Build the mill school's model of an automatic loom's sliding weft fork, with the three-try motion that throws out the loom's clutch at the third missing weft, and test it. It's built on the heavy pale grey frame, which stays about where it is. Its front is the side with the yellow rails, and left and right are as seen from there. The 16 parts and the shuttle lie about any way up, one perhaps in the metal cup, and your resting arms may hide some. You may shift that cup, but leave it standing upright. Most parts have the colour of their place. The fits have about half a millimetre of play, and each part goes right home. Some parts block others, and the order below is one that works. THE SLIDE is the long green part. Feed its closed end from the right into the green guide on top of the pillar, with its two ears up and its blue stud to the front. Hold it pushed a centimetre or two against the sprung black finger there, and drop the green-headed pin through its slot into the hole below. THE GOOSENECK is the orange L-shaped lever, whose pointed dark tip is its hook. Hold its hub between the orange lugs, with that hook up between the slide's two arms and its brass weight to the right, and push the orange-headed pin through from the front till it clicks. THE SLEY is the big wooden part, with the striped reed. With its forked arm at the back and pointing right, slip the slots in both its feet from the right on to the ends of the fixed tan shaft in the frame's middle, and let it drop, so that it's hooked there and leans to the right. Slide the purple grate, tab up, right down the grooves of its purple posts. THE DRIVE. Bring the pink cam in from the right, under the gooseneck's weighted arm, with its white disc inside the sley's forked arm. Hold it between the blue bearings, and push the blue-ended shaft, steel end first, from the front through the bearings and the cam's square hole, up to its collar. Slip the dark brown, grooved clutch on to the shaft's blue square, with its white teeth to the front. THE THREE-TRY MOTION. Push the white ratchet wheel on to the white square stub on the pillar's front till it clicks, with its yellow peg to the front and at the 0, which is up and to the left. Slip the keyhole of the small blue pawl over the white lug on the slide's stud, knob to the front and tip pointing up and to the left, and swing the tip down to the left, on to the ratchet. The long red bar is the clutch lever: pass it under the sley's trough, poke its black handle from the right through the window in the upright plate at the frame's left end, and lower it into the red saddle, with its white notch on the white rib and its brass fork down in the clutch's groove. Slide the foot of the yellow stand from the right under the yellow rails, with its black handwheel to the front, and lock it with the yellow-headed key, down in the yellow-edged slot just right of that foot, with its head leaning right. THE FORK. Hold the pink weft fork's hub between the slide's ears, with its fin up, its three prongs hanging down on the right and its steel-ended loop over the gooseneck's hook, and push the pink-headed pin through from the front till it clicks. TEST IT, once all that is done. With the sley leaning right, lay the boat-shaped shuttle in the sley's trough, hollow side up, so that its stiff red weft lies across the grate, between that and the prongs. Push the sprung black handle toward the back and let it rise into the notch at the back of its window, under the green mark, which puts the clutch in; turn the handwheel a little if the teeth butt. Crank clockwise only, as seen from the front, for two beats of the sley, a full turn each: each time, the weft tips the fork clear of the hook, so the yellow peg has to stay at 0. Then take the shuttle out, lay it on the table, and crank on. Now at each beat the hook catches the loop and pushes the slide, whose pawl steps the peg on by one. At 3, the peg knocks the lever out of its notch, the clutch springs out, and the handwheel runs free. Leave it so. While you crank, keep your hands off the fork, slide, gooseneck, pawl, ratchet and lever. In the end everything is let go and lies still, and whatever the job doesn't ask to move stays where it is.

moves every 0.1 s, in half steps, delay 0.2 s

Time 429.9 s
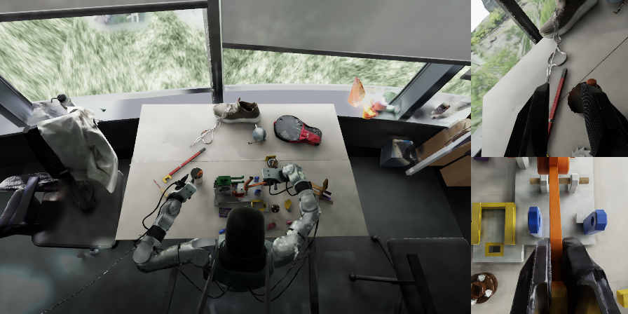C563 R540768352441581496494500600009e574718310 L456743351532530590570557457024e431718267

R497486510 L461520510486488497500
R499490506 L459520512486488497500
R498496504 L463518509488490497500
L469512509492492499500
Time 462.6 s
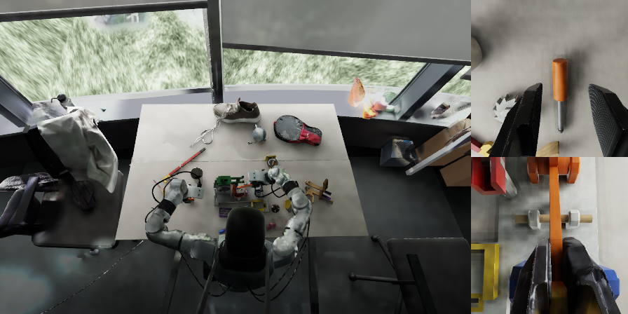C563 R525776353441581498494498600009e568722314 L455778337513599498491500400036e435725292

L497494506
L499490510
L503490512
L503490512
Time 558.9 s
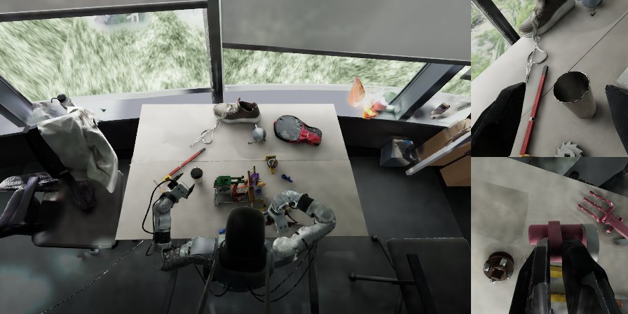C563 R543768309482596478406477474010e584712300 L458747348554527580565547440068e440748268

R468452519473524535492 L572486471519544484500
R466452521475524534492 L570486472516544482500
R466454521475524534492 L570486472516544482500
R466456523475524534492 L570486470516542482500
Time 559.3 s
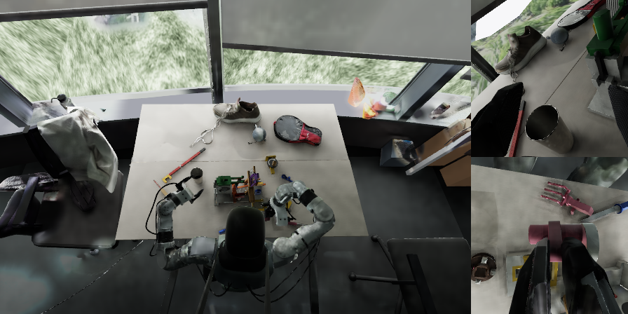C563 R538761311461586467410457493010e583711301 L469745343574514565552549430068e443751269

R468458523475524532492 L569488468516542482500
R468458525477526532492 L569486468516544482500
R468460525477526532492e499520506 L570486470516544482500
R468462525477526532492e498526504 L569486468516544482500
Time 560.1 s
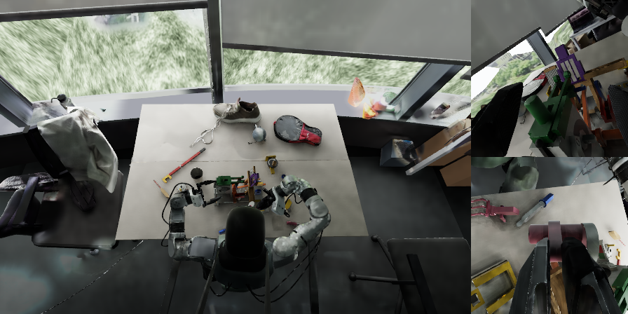C563 R528748318424553462435432534010e581716304 L491741334597490522524559423068e451758280

R474474524478522528492 L574486471513538485500e517502537
R480478522484518522492 L562488474509530489500e509496529
R478478522482520524492 L539492482503520492500
R474478524480524528492e502528496 L519494490501510494500
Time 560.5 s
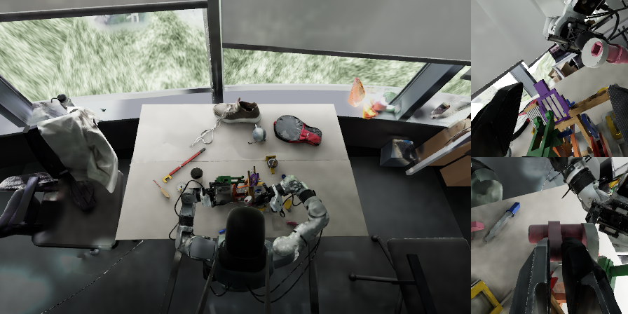C563 R524744321413535466451429551010e581719304 L502740330599483500511564424068e455759286

R480482518486516521492e502524496 L510492495501506494500
R480478518488514521492 L508492495501504494500
R480476520490514521492 L508492495499504494500e492494505
R482480518486516521492 L508492495499504494500e488492505
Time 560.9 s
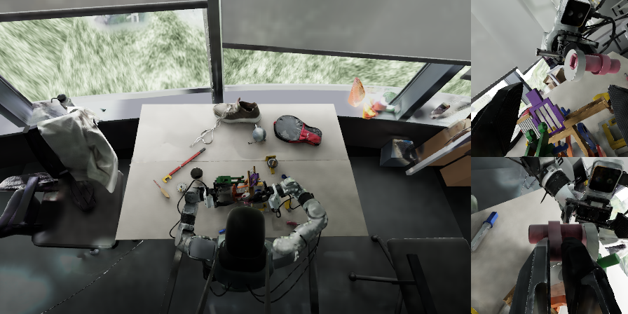C563 R521743324406522473465431563010e581723303 L504740329598482498510564424068e454758287

R487482513491512515492 L506494495
R487484513493510515492 L504496498
R487484513491510515492
R485484515490512517492
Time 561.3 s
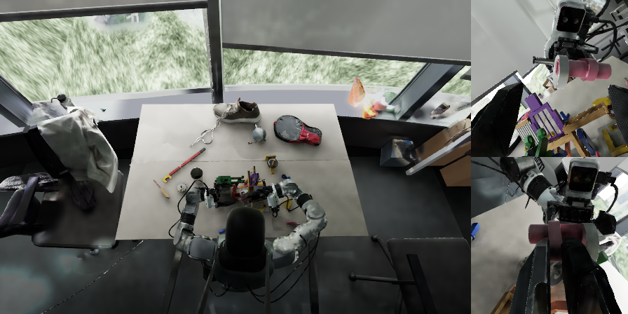C563 R518741325403512478476433570010e581724303 L504739328598480496510564424068e454758287

R485482515490514517492
R489486511493510515492
R495490507499504508492
R496492504 Le492494503
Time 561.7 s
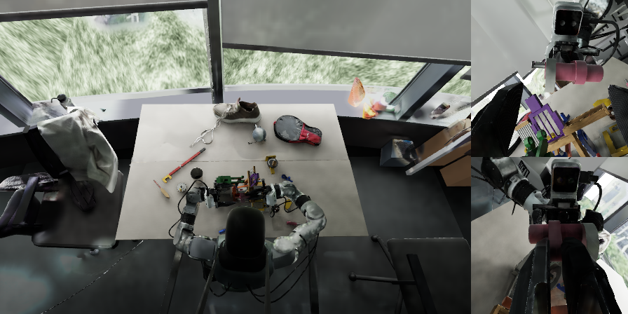C563 R516739327401502485487437576010e581726303 L505739328598479496510564424068e453757287

R498492504 Le492494503
R499492506
R499492506
R498494504
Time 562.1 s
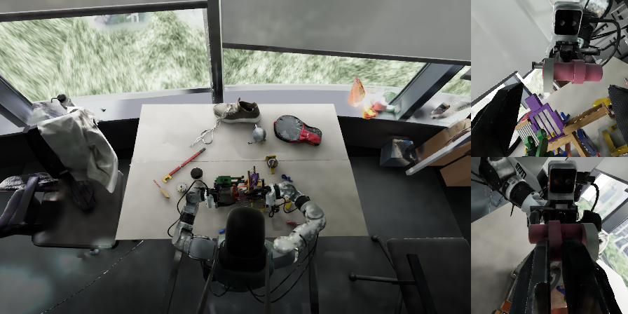C563 R516739327401501484487437576010e581726303 L505739328598480496510564424068e452757288

R500496502
hold
hold
hold
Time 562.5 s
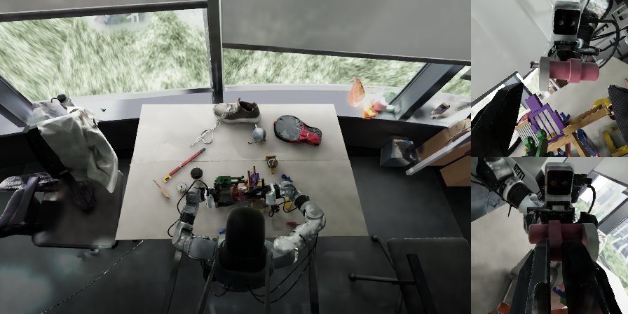C563 R516739328401500485488436576010e581726303 L505739328598479496510564424068e452757288

hold
L512496499500496504500
L524490496501494506500
L524496494501496508500
L522502496501498506500
L520502498
L520502498
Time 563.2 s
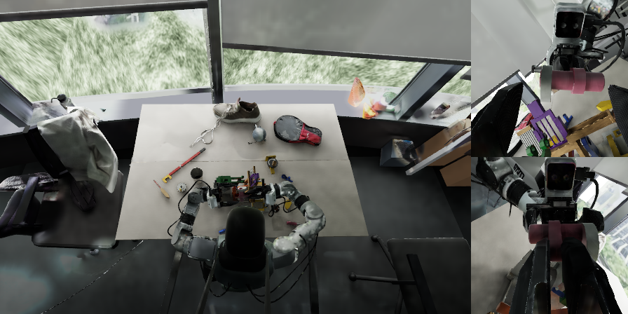C563 R516739328401500485488436576010e581726303 L508737328598480498512564424068e452757287

L520500498
L518500498
L518500498
L518500498
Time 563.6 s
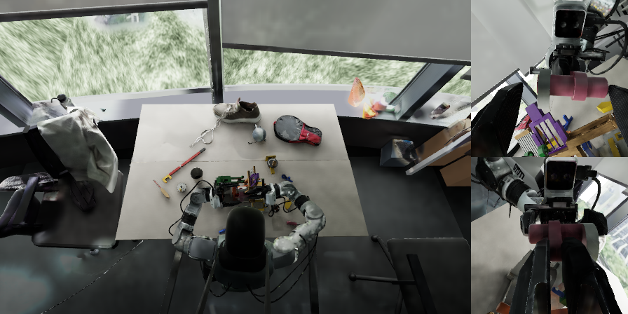C563 R516739328401500485488436576010e581726303 L511736328598481499511565424068e453757288

L516500499
L510502499
L506502499
L504502500
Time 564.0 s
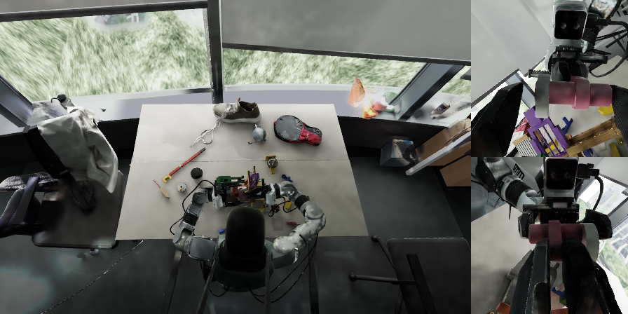C563 R516739328401500485488436576010e581726303 L513736328598482499511565424068e453757288

L504502500
L504502500
hold
hold
hold
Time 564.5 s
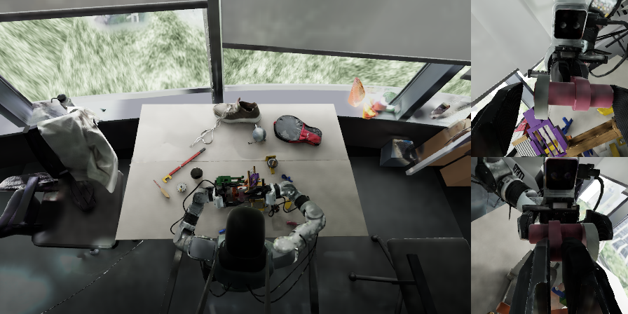C563 R516739328401500485488436576010e581726303 L513736328598482499511565425068e454757288

hold
L500500498500502500500
L498502496500504498500
L498502496
hold
L498498498500502498460
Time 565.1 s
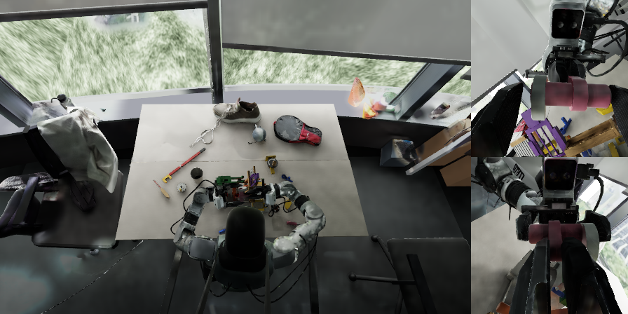C563 R516739328401500485488436576010e581726303 L513737328598482497510565425068e454757289

L498498498500502498460
L498498498500502498460
L498498498500500498460
L500498498500500498460
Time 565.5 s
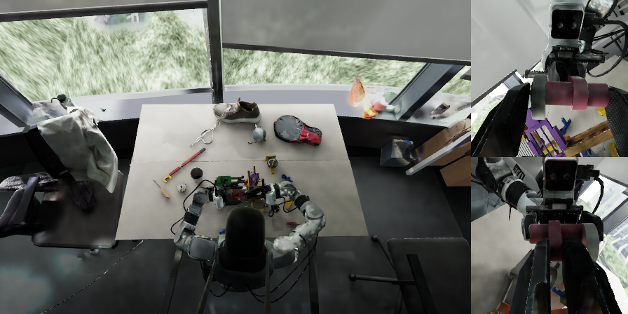C563 R516739328401501485488436576010e581726303 L513737328598482497510565424056e454758289

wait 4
R500500500500502500514
R500500500500502500511
R500502502500502498507
R500504496 L500504502
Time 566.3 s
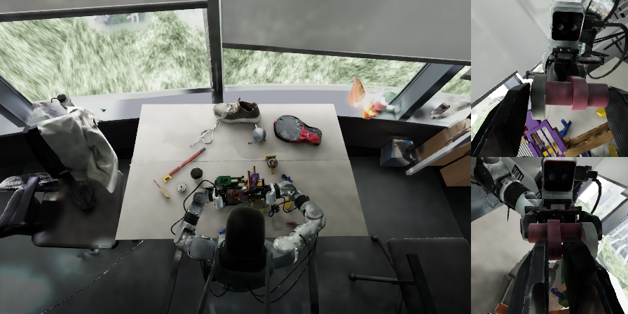C563 R516738328401500486490435576019e581726303 L513736327598480497510565425056e454758288

R500502496 L500502502
L500502502
hold
hold
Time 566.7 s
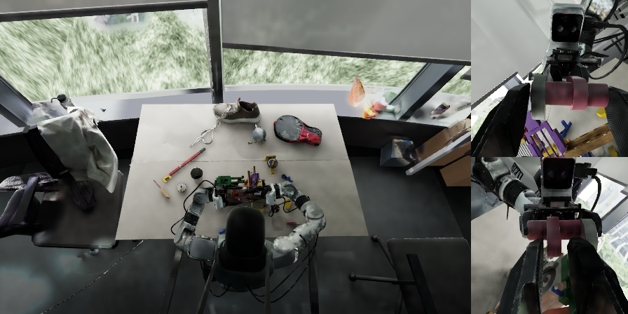C563 R516739328401501486489436576019e581726303 L513736327598480497510565424056e454758288

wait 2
R512500503 L496496498
R525500506 L491490495
R545492512502504498500 L483480490502498500490
R560486515503506494500 L478472484502496498490
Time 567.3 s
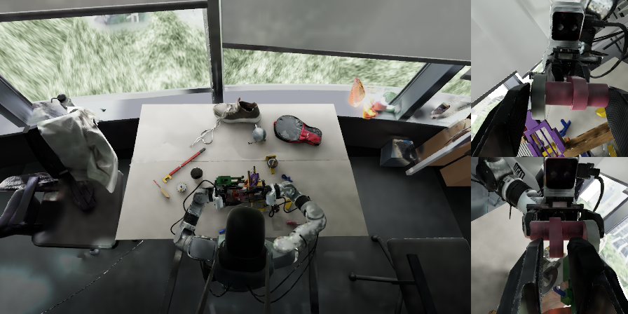C563 R517738328401501484487435575019e582725302 L513736327598482497509565425056e453757288

R546466518508514481505 L470458477504494498490
R524448520514518475505 L463448473504492498490
R505452512513518471500 L457436472506488495490
R497470506509516471500 L455430472508486495490
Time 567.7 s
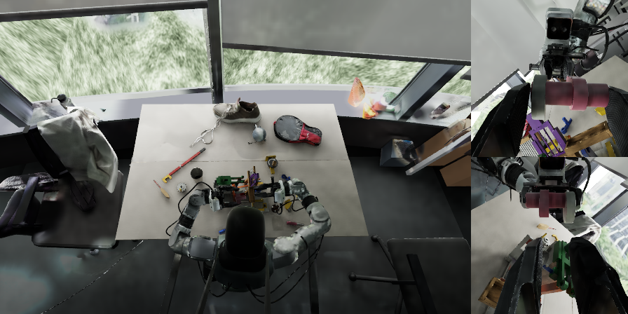C563 R525733331401509491488432573022e584721299 L509732324599483500511566426056e449755284

R497478506508514475500 L458432476508486495490
R497478510510516473500 L481444510510480497490
R499472514511520469500 L500456544514474497490
R499476514513520469500 L522484566512476497490
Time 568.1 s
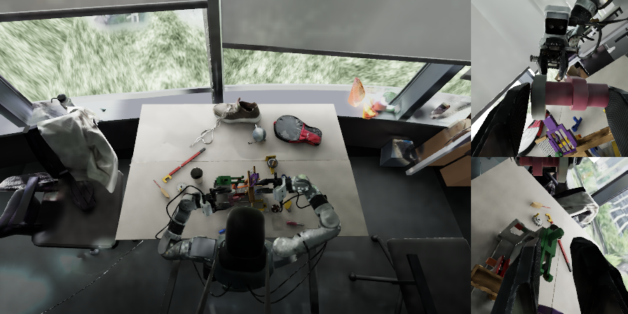C563 R526725333404528504482428567023e587709293 L502721320598483508518570430056e442750280

R499486514511520471500 L535514571508480501490
R499494512510516477500 L536528567502484502490
R501496512508514479500 L534532559500488502490
R501498512506512481500 L528528548500490502490
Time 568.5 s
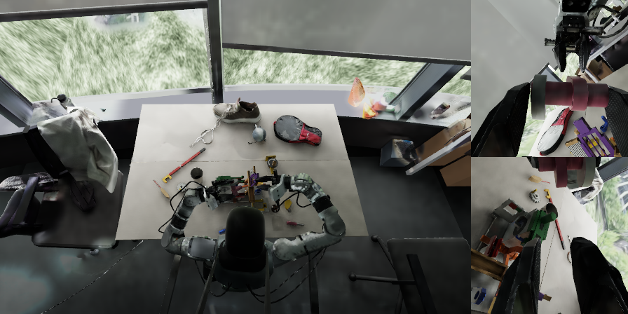C563 R525721335412543518476426563023e588703289 L507719330596480518527574439056e445751286

R501500512507512483500 L524524540500492502490
R501502510505510488500 L521518530
R501502508505508489500 L516514527
R503500508503506492500 L512510521502496500490
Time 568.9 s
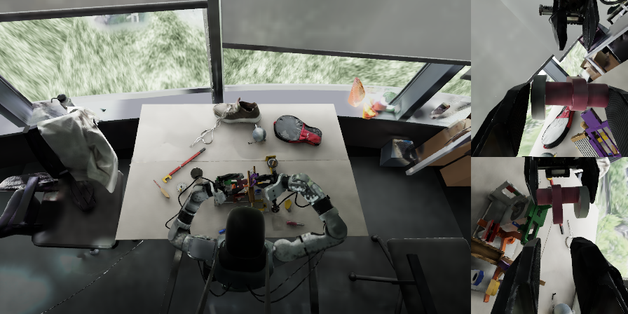C563 R525720336418551525472426561023e588701288 L512723337595481523529574440056e449753291

R499502510505508489500 L505506512
R495506514507510487500 L503500506
R493510515509510485500
R491512517507510485500
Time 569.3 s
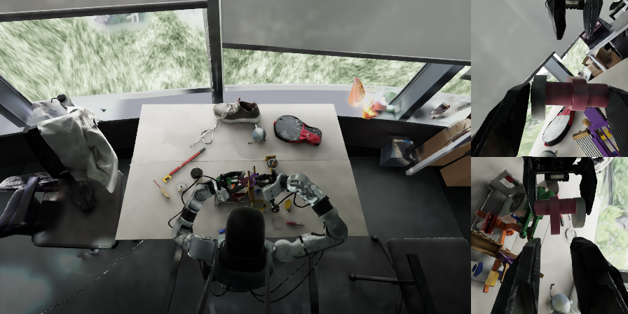C563 R525720337422555531470425559023e588700287 L513725339595481524530575441056e451754293

R493510515507508487500
R497506510503506494500e499506510
R499504506e501508506
R500502504
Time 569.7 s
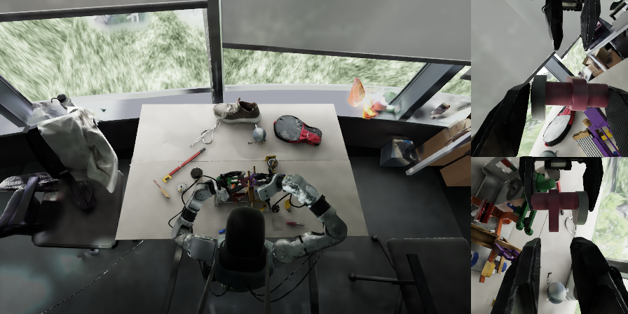C563 R524722339428559536468425558023e587699288 L513725340595481524530575441056e451754293

hold
hold
hold
hold
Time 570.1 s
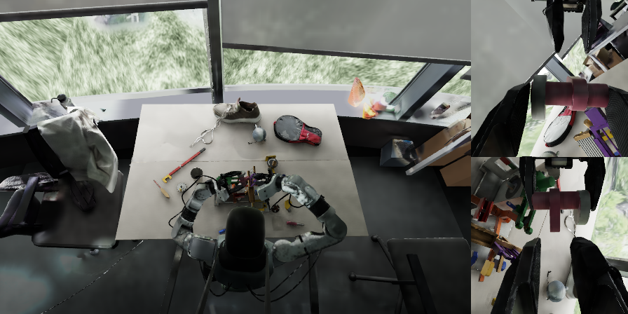C563 R523722339428559537468425558023e587700289 L513725340595481524530575441056e452754293

hold
hold
hold
hold
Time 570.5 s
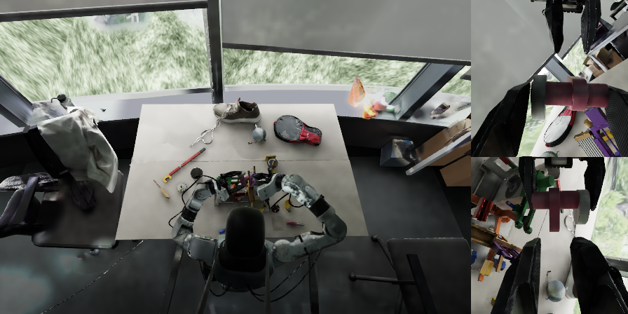C563 R524722340428559537468425558023e587700289 L513725340595481524530575441056e452754293

R489510507
R479516512500498500500
R481516514
R489514513
R491514511
R489514509
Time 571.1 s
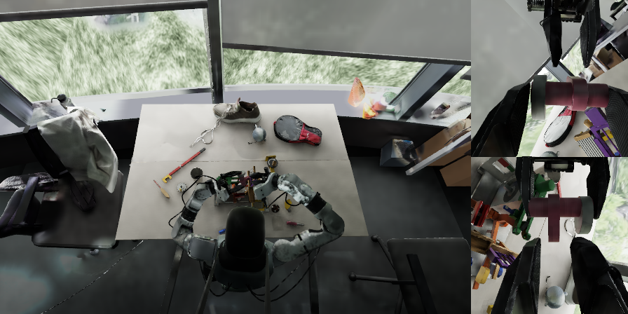C563 R520724341428559536467425557023e586700292 L514725340595481524530575441056e452754293

R489514509
R493510507
R493510507
R493510507
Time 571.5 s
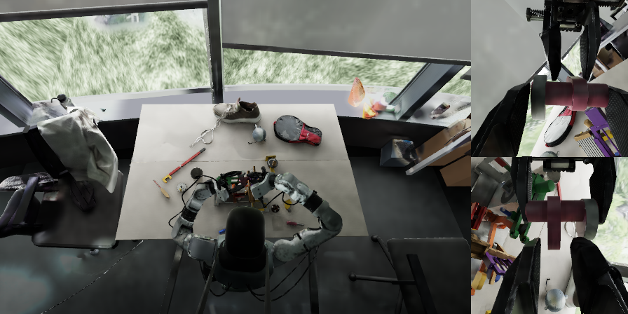C563 R518726342427559536467425557023e585701294 L513724340595481524530575441056e452754293

R492510505
R498506504
hold
hold
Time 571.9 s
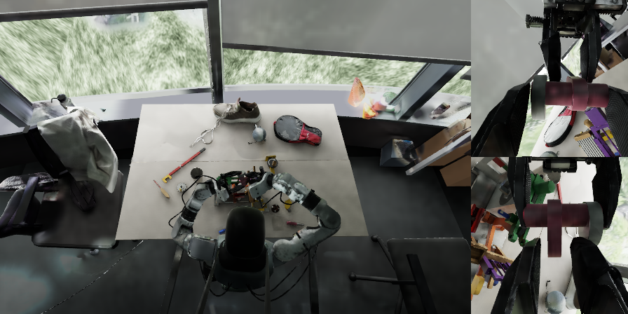C563 R516728343428559536467425557023e584701296 L513724340595481524530575441056e452754293

hold
R500502500498500498477
R500502500498500498477
R502500500500500500490
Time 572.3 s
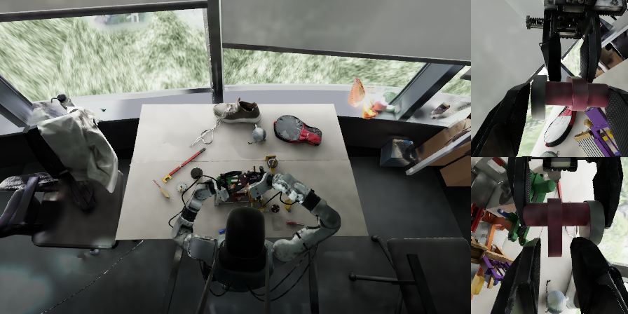C563 R516728343428559536467425558011e584701296 L513724340595481524530575441056e452754293

R502500500500500500492
R502500500500500500492
R502500500500500500492
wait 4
L500500500500500500514
L500500500500500500511
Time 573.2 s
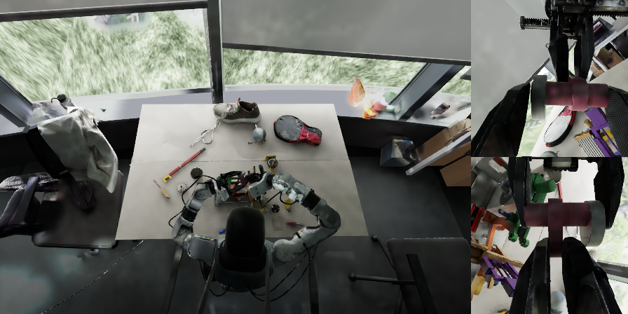C563 R516728343428559536467425558010e584701296 L514725340595481524530575441056e452754293

L500500500500500500508
R498498500
R496498500
hold
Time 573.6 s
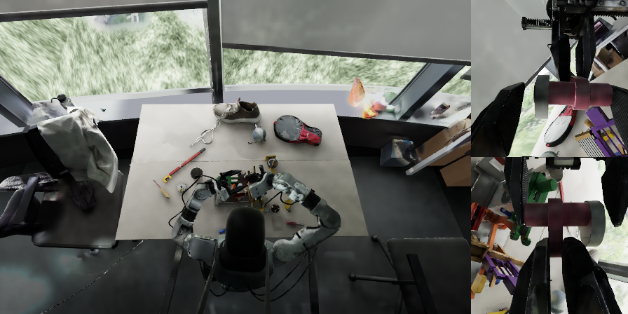C563 R517728343428560535467426558010e584701296 L513724340595481524530575441065e452754293

hold
hold
hold
hold
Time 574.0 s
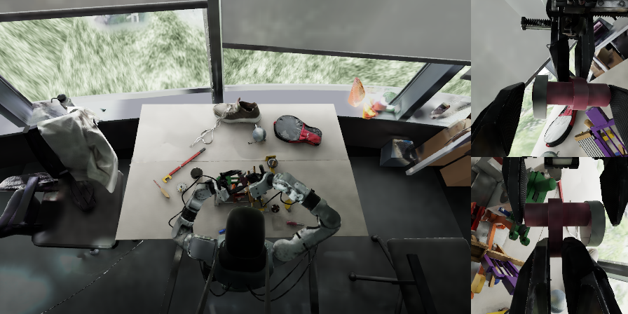C563 R517728343428559536467425558010e584701295 L513724340595481524530575441065e451754293

R524506502492502499492 L488504497
R551514503486506499492 L475506492
R573522507478512502492 L463510491
R579528507476514502492 L459506492496498498500
R579528505474512502492 L457506492
R553518503484508501492 L471502495
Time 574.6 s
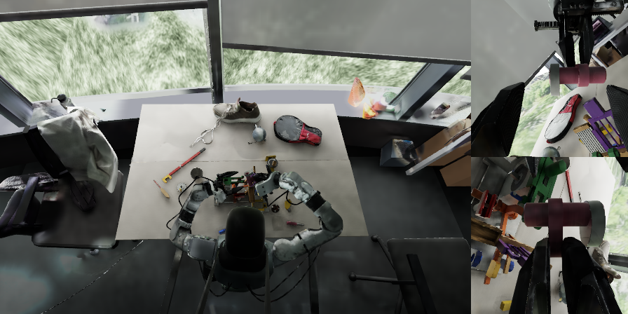C563 R527731345430563534471432567010e586702293 L509726339595481525530575442065e449753290

R551522505482508502492 L464506499494492501500
R559532505478512502492 L448516507486482503500
R569536508474516502492 L441518509484478503500
R567542508472516503492 L439514514484474501500
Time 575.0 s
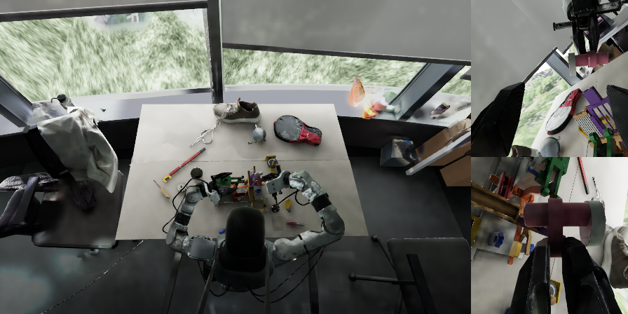C563 R538736346432567530475441576010e588704291 L502728338594484530532574440065e446752285

R565548510470516503492 L437516516482472502500
R555544509474514504492 L445514515482476504500
R547548512474516502492 L445514517482474504500
R545556512472516503492 L439518518480470504500
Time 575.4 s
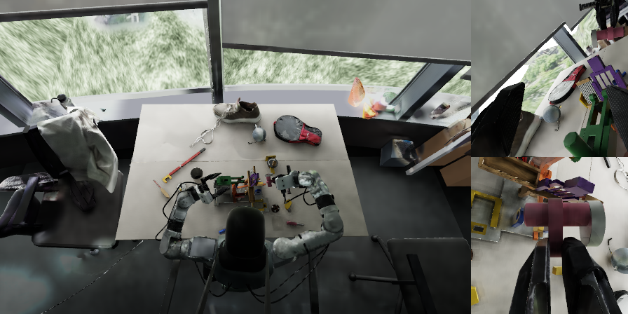C563 R549745347434572524483455587010e588708293 L492732341588491546539568438065e442750278

R537550509476514502492 L447516515484474503500
R531554511476516502492 L447514515484476503500
R523562512472518503492 L443516517482472504500
R519558510474516502492 L447516515482474504500
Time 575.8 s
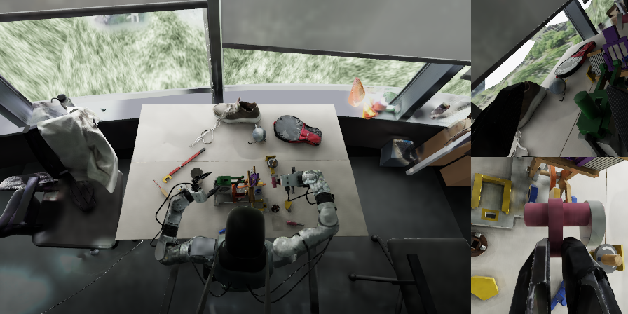C563 R555755349436574518490468594010e586713297 L483735343580498559547564439065e440747273

R517560512476518500492e482544524 L449516515482476504500
R509568513476518500492 L445518515482474504500
R503564516478516500492 L447520513482474504500
R495558516480516500492 L441520515480472506500
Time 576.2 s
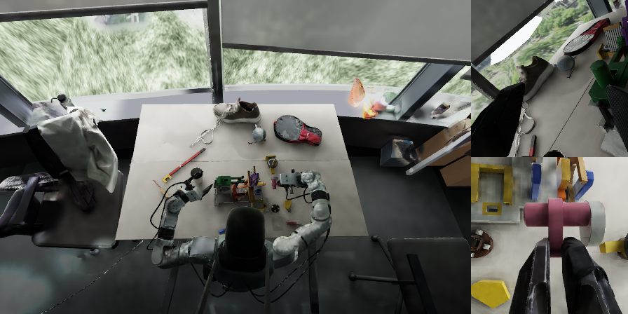C563 R555766351436576511498483599010e582719302 L475737346572506569553560440065e438745270

R487560515478518500492 L435522516478468506500
R487546511482514500492 L447520513482474504500
R505520508492512497492 L443522513480472504500
R514502503498508496492 L431524516478468506500
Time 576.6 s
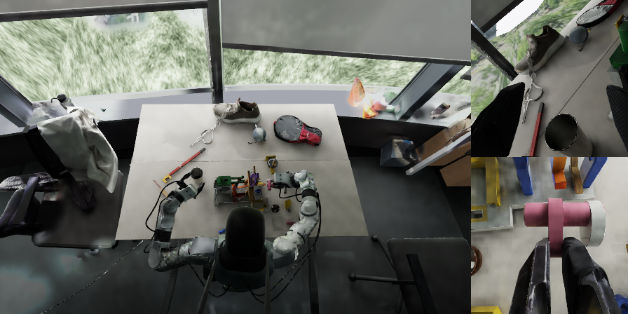C563 R551779353436577505506498600010e575728308 L465741349557518580562554444065e437742267

R508500497 L423530517475464508500
R504502498 L427526515478466506500
R508500497 L437524512480472506500
R508500497 L458516506486482503500
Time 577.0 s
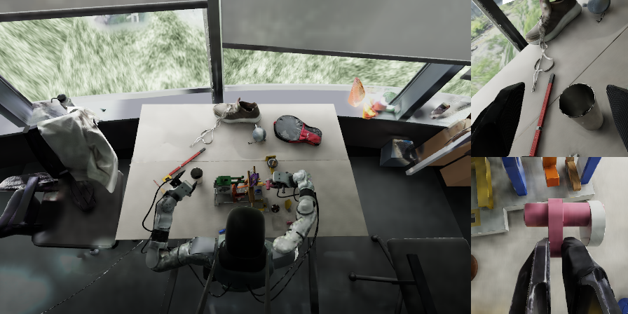C563 R551779354436577507509499600010e573729309 L455745352542530586569551449065e435739267

R504500498 L464514503488484503500
L466510503490484503500
L466510505490486503500
L468508505492488503500
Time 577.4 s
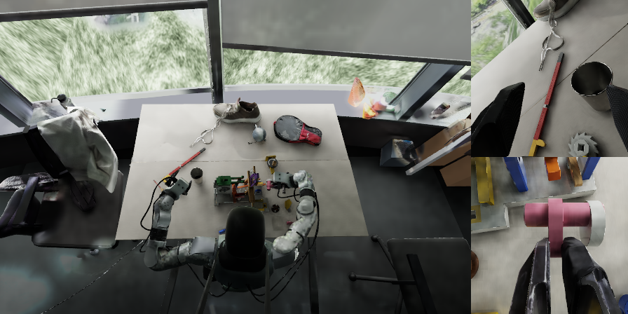C563 R552780353437578506509499600010e573729308 L449748353533537587573549452065e435738268

L472506505494488503500
L474508502494488503500
L476508502494490503500
L476508502492490503500
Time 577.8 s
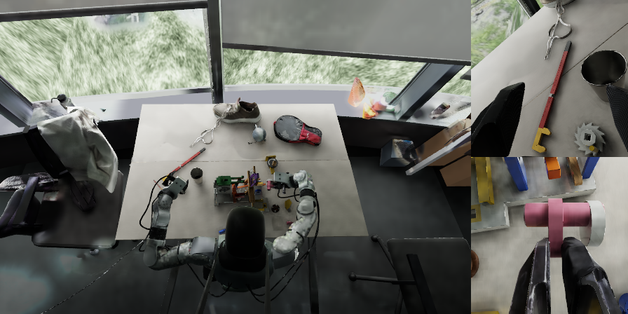C563 R552780353437578506509499600010e573729308 L446749354528540588575548455065e434737269

L480504502494492501500
L486502501496494500500
L490502499
L492500499
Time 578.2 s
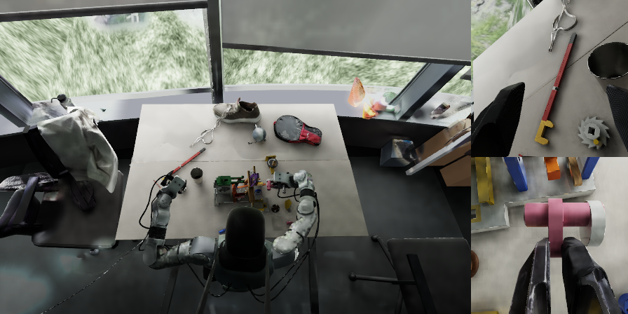C563 R552779354437578506509499600010e573729308 L444750354524542587577547456065e434736269

L492500499
L492500499
L494500499
L494500499
hold
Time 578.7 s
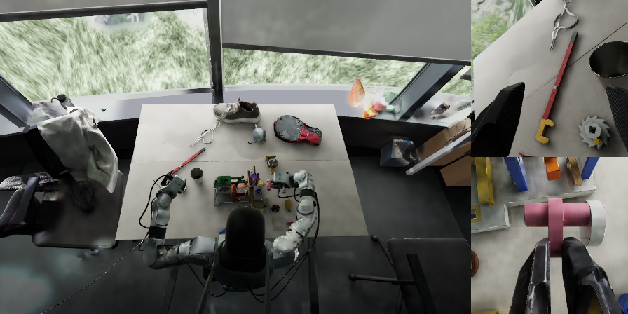C563 R552779354437578506509499600010e573729308 L443750354523543587577547457065e434736269

hold
hold
hold
hold
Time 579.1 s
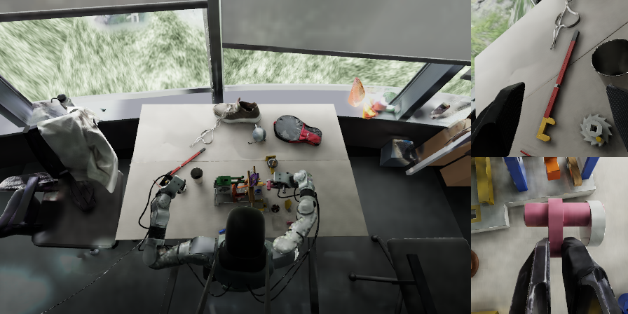C563 R552779354437578506509499600010e573729309 L443750354522543587577547457065e434736269

R494500501500496500492
R488498501500492500492
R488500501500490500492
R486500501500490498492
R486498503502490498492
R488498503502492498492
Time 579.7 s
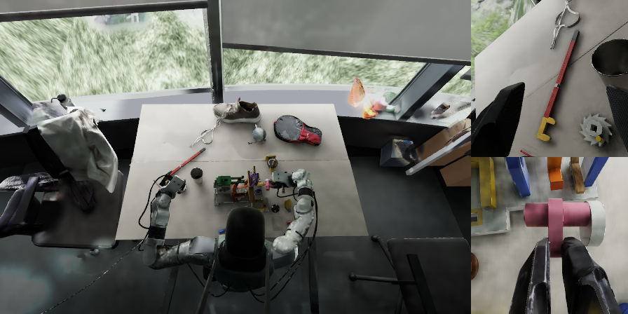C563 R550779354437577503504499600010e571730310 L443750354522543587577547457065e434736269

R488502499500492498492
R490502499500494498492
R488502499500494500492
R488502499
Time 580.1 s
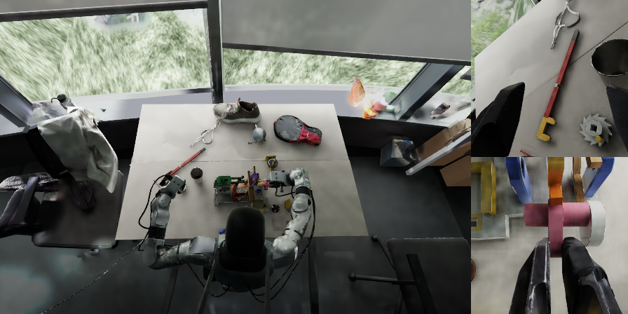C563 R548779354437578501500498600010e568730311 L443750354522543587577547457065e434736269

R488500501500494500492
R488498499500494498492
R490498503
R492500501
